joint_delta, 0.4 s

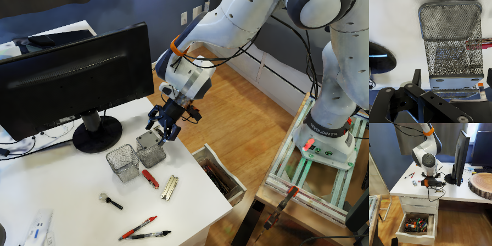R joints 40 29 -13 -127 113 145 -142, 330 -504 103, 67 -25 -70, 36 93 0, 88. Camera 736 -97 877, -53 -35 -77, -55 84 0

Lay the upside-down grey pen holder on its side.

R505532508531514509496500
